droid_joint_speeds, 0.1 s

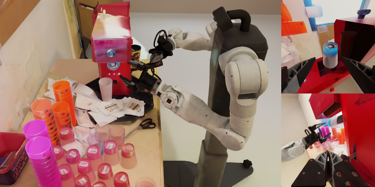R joints -127 -52 128 -114 47 18 66, 317 -250 244, 54 83 -14, 80 -56 -22, 0. L joints 98 -90 -54 -109 -69 -12 -3, 440 -87 298, 87 -37 33, -38 -7 92, 79. Camera 325 980 965, 3 -80 -60, -100 -4 0

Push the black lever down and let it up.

[-0.03, -0.17, -0.11, 0.14, -0.09, -0.43, 0.14, 1.00, 0.00, 0.00, 0.00, 0.00, 0.00, 0.00, 0.00, 0.00]
